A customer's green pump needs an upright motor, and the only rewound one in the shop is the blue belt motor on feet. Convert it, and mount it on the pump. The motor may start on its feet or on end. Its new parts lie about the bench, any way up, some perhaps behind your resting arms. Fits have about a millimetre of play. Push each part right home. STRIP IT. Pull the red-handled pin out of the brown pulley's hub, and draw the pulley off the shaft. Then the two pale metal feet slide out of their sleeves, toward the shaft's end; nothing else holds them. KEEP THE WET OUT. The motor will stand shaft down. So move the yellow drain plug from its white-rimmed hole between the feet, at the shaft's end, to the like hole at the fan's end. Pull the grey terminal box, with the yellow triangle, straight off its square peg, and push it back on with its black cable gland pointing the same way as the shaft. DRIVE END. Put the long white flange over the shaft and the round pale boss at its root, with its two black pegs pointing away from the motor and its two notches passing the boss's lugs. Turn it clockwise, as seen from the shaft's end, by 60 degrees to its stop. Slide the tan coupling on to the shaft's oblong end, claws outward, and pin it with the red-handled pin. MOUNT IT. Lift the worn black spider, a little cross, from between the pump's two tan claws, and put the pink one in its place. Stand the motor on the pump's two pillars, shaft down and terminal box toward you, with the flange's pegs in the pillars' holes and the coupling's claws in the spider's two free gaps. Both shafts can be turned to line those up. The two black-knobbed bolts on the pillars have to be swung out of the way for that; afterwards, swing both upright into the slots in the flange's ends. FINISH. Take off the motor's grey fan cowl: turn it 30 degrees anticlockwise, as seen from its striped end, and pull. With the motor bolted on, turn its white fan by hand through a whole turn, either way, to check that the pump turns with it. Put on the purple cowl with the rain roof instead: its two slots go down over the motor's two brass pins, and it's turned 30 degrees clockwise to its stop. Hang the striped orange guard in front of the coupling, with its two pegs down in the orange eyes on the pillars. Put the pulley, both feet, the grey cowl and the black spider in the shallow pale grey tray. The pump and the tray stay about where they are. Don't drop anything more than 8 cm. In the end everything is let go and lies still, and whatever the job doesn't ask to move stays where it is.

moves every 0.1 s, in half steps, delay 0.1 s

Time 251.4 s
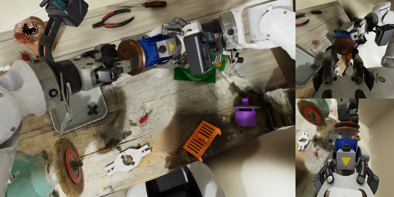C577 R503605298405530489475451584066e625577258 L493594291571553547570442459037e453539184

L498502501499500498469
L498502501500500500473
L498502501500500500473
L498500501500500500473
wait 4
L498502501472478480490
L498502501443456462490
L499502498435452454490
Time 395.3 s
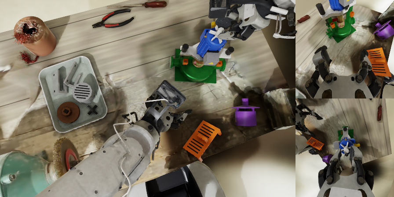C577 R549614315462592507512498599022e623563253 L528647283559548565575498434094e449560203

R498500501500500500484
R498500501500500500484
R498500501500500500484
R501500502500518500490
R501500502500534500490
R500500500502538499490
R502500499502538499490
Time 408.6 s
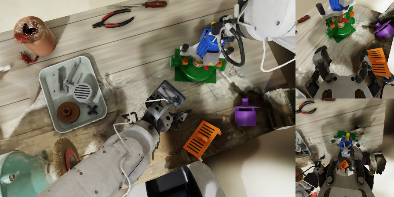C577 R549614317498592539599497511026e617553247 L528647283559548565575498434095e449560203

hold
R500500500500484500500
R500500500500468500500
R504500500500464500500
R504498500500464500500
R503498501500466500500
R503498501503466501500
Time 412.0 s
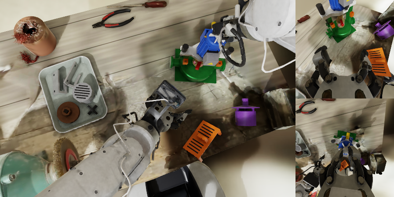C577 R549614317498592539599498511018e618554248 L528647283559548565575498434095e449560203

R500500500500500500510
hold
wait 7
R504470500501498502500 L521494492490498498500
R509442500501494502500 L538490483479496495500
R510430506505494502500 L547482478479498495500
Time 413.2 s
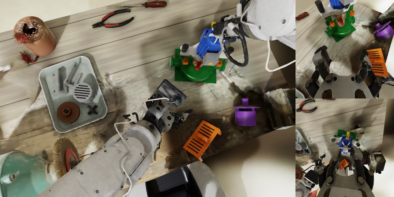C577 R549611316497593538599498513028e620554247 L530647282558551563576493435095e450559203

R525460505508484507500 L553480476475498495500
R541486502511474513500 L563478473470496493500
R554502500510470515500 L571474471467494492500
R550506497513468516500 L567476473468494494500
R551508499514470515500 L569478477469492496500
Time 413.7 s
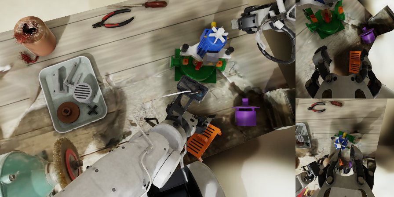C577 R557605317480588543594505533028e634555242 L544643275559563550578472445095e455556205

R553508498513472513500 L568482479467490496500
R552508496516472514500 L569486481468492498500
R551508499516472514500 L568492484468490498500
R550510497516472514500 L568502488468488498500
R551510499519472515500 L570508492468488498500
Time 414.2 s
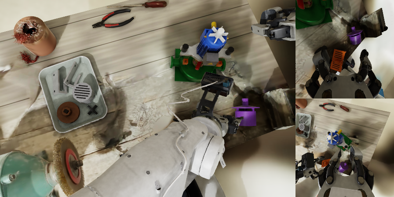C577 R570607317458578546580509559028e655568235 L560641270556576534582455465095e466555210

R551510499519474515500 L570516496467488501500e571512534
R551510499519476515500 L572520500467488501500e577518533
R545508500518478513500 L561524510474490502500
R538508501517484512500 L549524513481492503500
R530504501513488509500 L538522514486492503500
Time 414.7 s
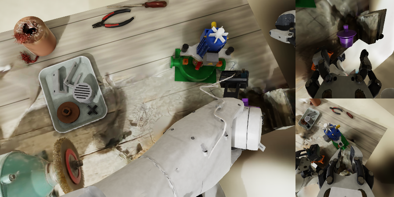C577 R581609316438564546563505577028e668583227 L576647270552583518585450487095e481559218

R520504499507492505500 L527514509491494500500
R516502501507494505500 L515514513
R516502501508492507500 L511514513
R519504502507494505500 L509514513
R515504504506496504500 L507512510
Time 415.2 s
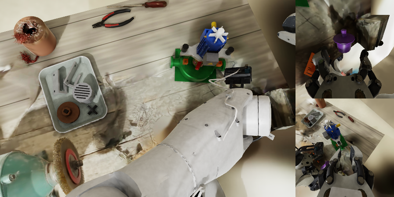C577 R586610316431557545556502583028e671590223 L581650273551585516586449492095e488564221

R512504501504496504500 L505512511
R512504501504496503500 L504512509
R512504501504496503500 L504510509
R512504501504496504500 L506510508e502524508
R507504501 L504508504e497522508
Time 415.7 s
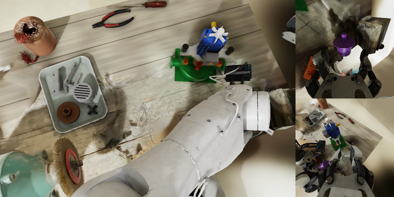C577 R589610316428553545552499585028e672593222 L582653276551585516586450492095e490566222

R504504500 L504502500
hold
hold
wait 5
L508514503
L514530506
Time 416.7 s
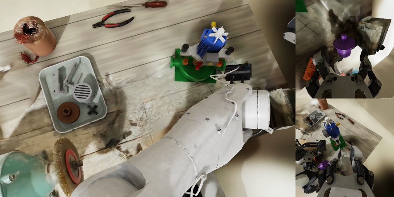C577 R590611316427552545552499585028e673594221 L583654276551585515586449492095e490569223

L518536504
L515530504
L513524504
L510516502e501524506
L507512501e499524507
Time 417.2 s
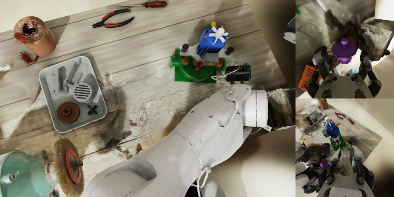C577 R590611316427552545552499585028e673594221 L586660278551585515586450492095e494574225

L509510500
L508512503
L509514500
L509514500
L507512501e500522504
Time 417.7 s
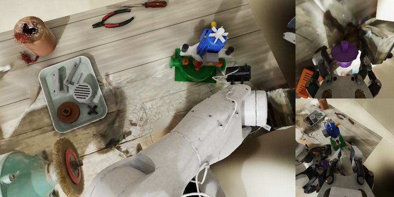C577 R590611316427552545552499585028e673594221 L588663278551585515586449492095e494578226

L506508499500502500460e497518504
L504502496497500499460
L500500500500500500460
L502500499500500500460
L502500499500500500460
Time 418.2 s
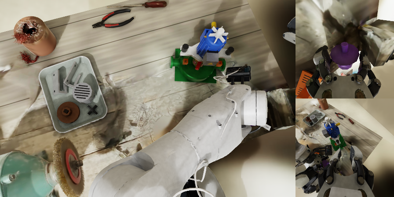C577 R590611316427552545552499585028e673594221 L589664278551585515586450492091e494580226

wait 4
L496484497
L494468496
L490458498
L489458496
L492474497
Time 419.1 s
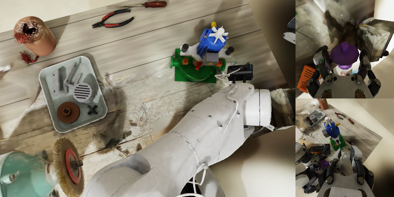C577 R590611316427552545552499585028e673594221 L587659278551585515586450492091e493577225

L497488499
hold
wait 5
L488468504516498501490
L479436508531494500490
L472422512538494501490
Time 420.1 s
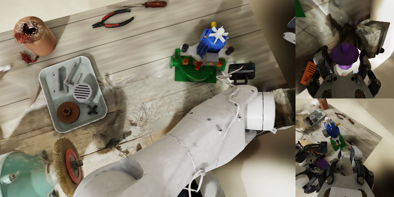C577 R590611316427552545552499585028e673594221 L585652279550583523586451490091e489573224

L471428510539494503490
L470434515539494503490
L470436520538494504490
L465438524537492506490
L468436525539490507490
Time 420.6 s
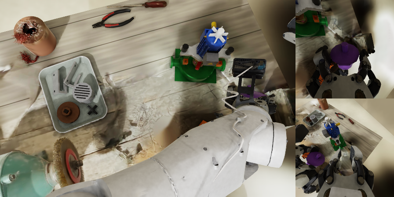C577 R590611316427552545552499585028e673594221 L577634284546571553589458480091e479562219

L468434525539490507490
L470434524537492506490e501458475
L468432530538490508490e508454471
L463430534538488510490
L466428535537488511490
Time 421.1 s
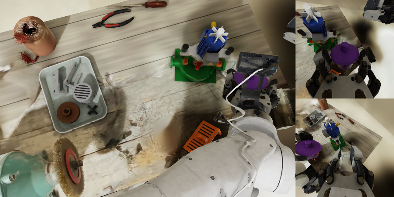C577 R590611316427552545552499585028e673594221 L568616291535551578593471477091e478553213

L467426537537488511490e521462474
L469420540537488511490e530456471
L469418540538486512490
L465422551538484512490
L466430557535484512490e544478485
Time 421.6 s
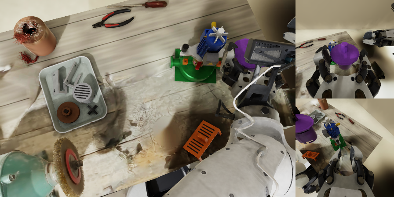C577 R590611316427552545552499585028e673594221 L560596301521525594597487482091e483546209

L467456564528486511490e550486493
L471472566525490510490
L471490564519490506490
L479498544511492504490
L488514530508496503490e521514512
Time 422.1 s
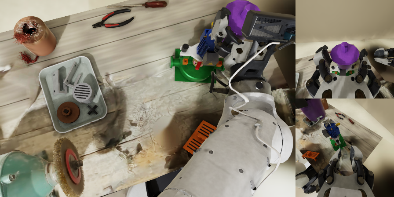C577 R590611316427552545552499585028e673594221 L552587315510506599599497490091e491546209

L492524524506498504490e522516513
L492530520504498503490
L494518514
L497518508
L500518504
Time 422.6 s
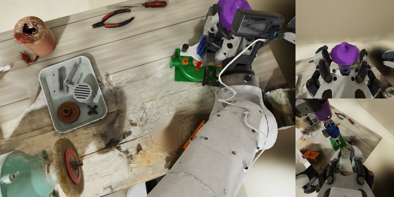C577 R590611316427552545552499585028e673594221 L550592320508502600600499492091e494549212

L503518501
L503516501
L501516502
L501518502
L501512502
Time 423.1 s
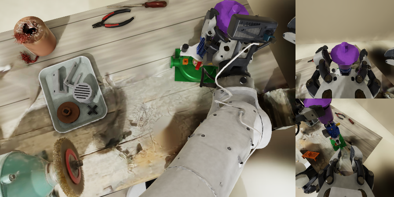C577 R590611316427552545552499585028e673594221 L550595320508502600600499492091e494551214

L500506500
L500502500
hold
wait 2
L503508501
L503514501
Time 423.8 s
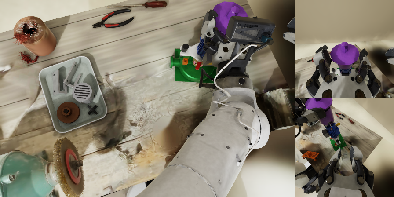C577 R590611316427552545552499585028e673594221 L550597320508502600600499492091e494552214

L503516501
L501514502
L501514502
L500514500
L500514500
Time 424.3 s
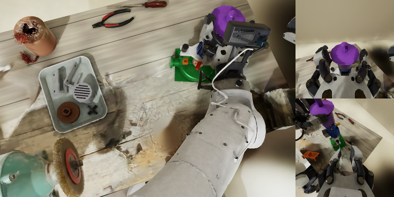C577 R590611316427552545552499585028e673594221 L550600320508502600600499492091e495554216

L502514499
L503514501
L501508502e495512507
Le494508505
hold
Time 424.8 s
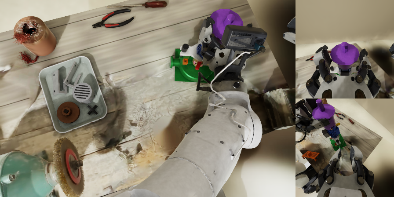C577 R590611316427552545552499585028e673594221 L551603320508502600600499492091e495556217

hold
hold
L500504500
L500510500
L500514500
L500514500
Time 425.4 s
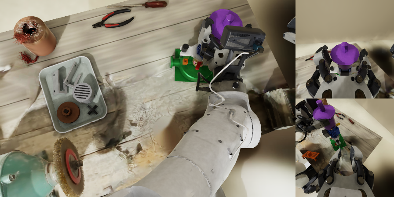C577 R590611316427552545552499585028e673594221 L550604320508502600600499492091e494557217

L500508500
L500504500
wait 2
L502502499501498502490
L502500499
L502500499500514500490
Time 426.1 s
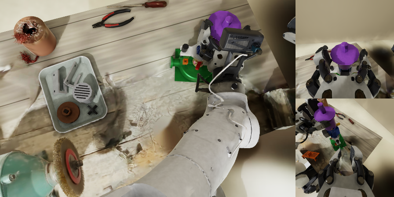C577 R590611316427552545552499585028e673594221 L550605320508501600600499492091e494558218

L504500500500532500490
L499502498498540501490
L499502498498540501490
L498502496498538501490e456496493
L499502498500538500490e460502496
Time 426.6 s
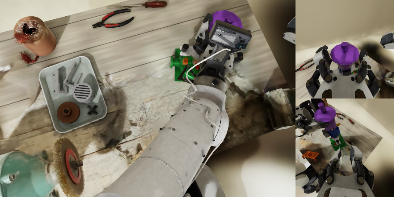C577 R590611316427552545552499585028e673594221 L552605320537501593593500463090e487555216

L497502499499538498490
L497502499498538501490
L496502502498522501490
L495502503
hold
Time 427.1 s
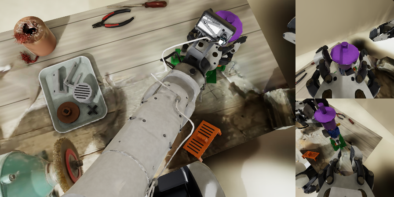C577 R590611316427552545552499585028e673594221 L553605319561501579579499439090e480556216

hold
hold
L498502501500500500514
L498502501500500500513
L500502500500500500511
hold
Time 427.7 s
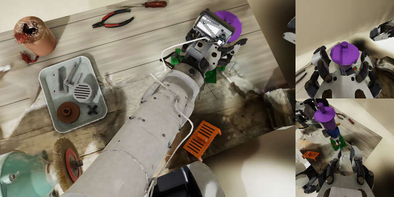C577 R590611316427552545552499585028e673594221 L552605319561502579579499439100e480556216

hold
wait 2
L481496476
L465496453
L459498449
R476510483494500492500 L460506455499502503500
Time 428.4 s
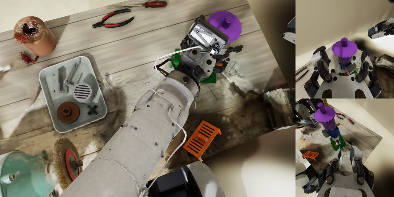C577 R590611316427552545552499585028e673594221 L548605313561501579579499439101e476553213

R453518465486502485500 L458514461496504504500
R441520454482500482500 L454516462496504504500
R460512469490500489500 L470508475
R460512469490500489500 L470522488495506507500
R452518462486502485500 L467538492490512512500
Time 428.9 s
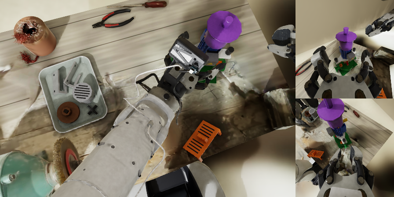C577 R580615309434564540554503584028e671589224 L540609305564506576576500435101e470549208

R441522454484500481500 L452544497488510513500
R460514469489500487500 L466528499493506508500
R463518467489502487500 L467530501493508508500
R457524459486504485500 L465542497491512509500
R446526446484500481500 L453548499490510512500
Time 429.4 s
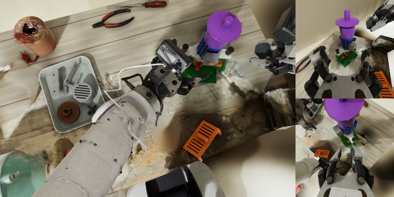C577 R570619300443575534557507582028e666581229 L532618303571518568569501428101e468550208

R464518464491500487500 L468534498493506508500
R468518462494500487500e479486520 L469532500493508508500
R463524454491504487500e476484523 L464542496489512510500
R454530440488502486500 L453548499488512513500
R470522459492500488500 L467532501493506508500
